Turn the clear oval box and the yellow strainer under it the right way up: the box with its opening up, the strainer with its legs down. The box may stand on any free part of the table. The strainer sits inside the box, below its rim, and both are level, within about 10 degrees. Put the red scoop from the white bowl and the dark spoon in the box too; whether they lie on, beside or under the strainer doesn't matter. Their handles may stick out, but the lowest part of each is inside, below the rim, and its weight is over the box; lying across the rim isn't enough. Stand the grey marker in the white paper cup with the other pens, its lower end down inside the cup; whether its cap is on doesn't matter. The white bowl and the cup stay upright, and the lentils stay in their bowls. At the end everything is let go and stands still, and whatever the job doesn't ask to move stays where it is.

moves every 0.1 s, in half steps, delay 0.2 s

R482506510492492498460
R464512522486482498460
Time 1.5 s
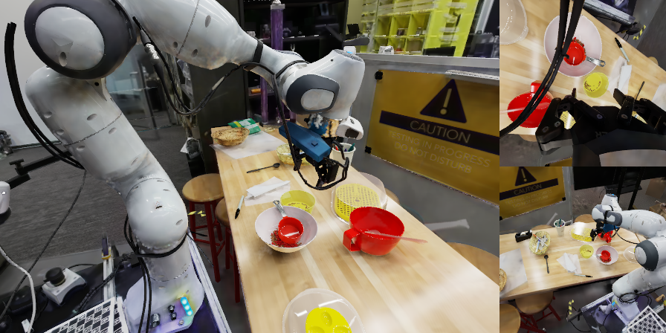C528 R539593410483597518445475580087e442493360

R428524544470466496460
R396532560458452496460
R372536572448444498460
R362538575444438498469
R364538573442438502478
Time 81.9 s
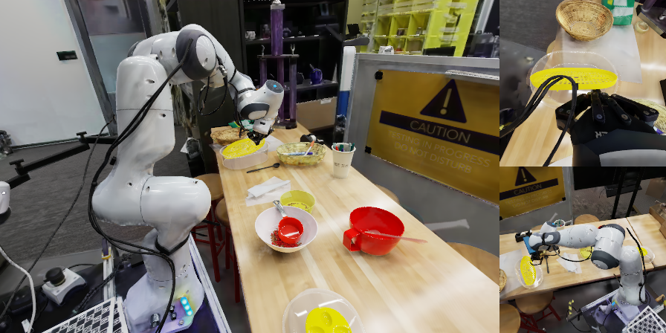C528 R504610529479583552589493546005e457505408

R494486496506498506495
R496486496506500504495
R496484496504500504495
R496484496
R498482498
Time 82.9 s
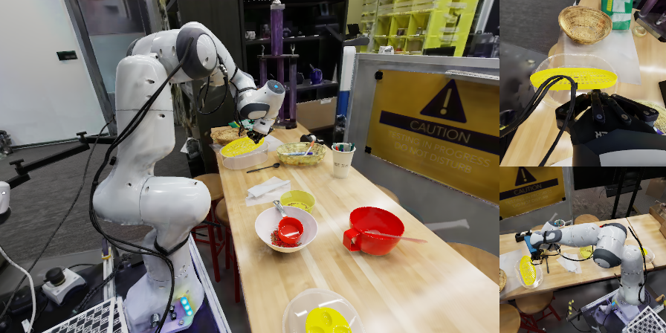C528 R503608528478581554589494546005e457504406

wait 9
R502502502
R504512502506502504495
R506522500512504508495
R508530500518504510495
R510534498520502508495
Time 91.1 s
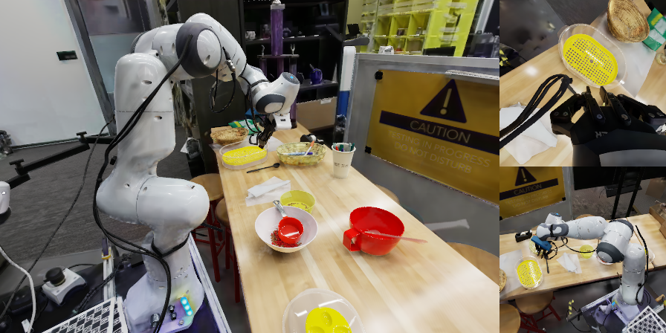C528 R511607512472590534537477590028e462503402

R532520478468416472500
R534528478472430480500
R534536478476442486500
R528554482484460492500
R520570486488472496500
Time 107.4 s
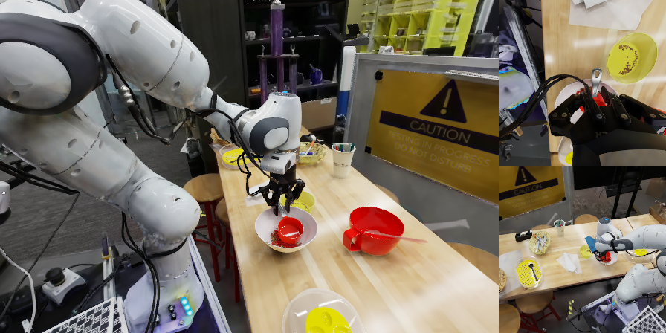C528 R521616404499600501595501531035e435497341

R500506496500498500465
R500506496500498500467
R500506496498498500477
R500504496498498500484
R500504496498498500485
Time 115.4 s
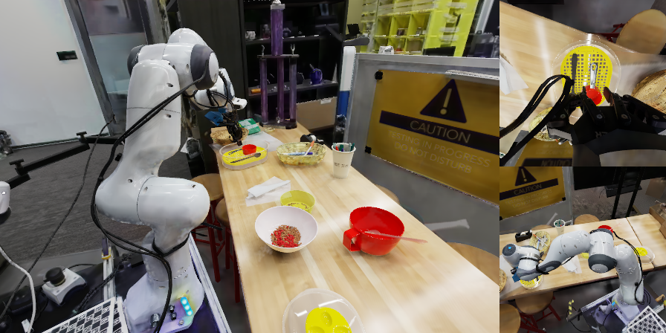C528 R481607534518598509454501589055e455510415

R492406510500496506500
R490438512500494506500
R490462514500494506500
R490484514500492506500
R490498516498492508500
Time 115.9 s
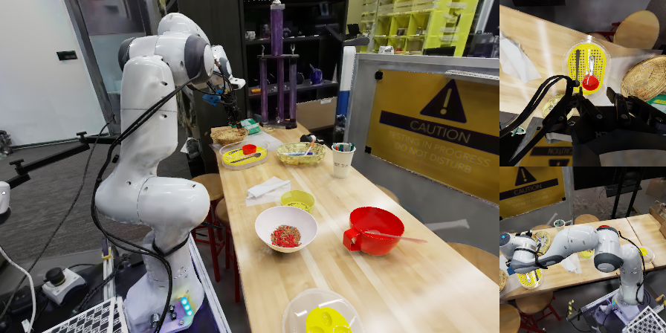C528 R482589534520598509455501589060e454506410

R490502514498492508500
R490502516500494508500
R492502518500494506500
R492502518500494506500
R494502516500494506500
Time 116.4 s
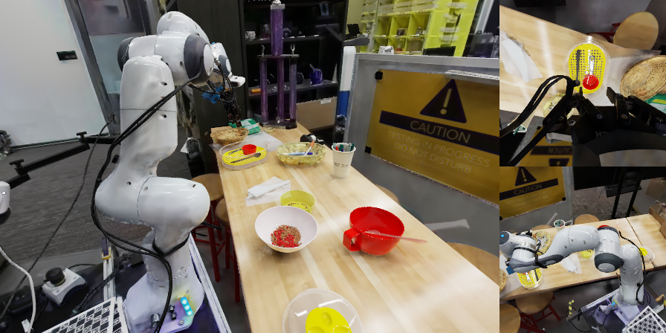C528 R481588533519598509455501589060e454506410

R496504514500496504500
R498506510
R502506506
R502504502
hold
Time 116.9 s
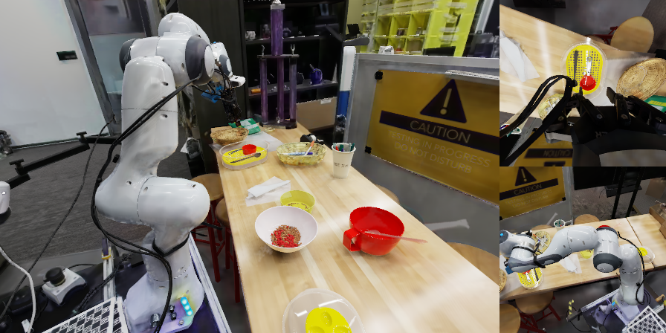C528 R480588535517598509452500588060e454507411

hold
R498496498
R498498498
R498498496
hold
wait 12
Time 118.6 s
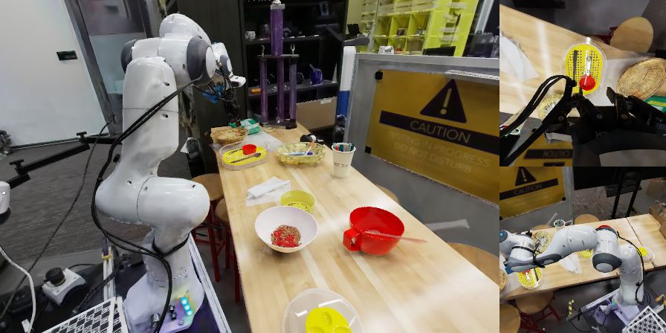C528 R481588536516598509452500588060e454507412

hold
hold
hold
hold
hold
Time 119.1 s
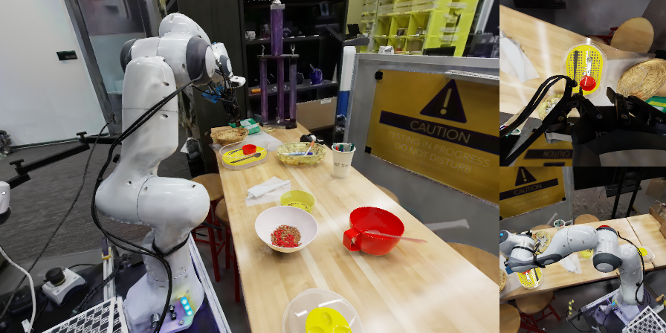C528 R480588535516598509452500588060e454507411

hold
hold
hold
hold
hold
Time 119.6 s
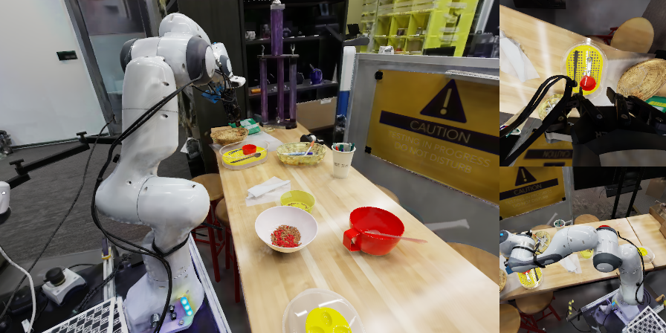C528 R480588535516598509452500588060e454507411

done
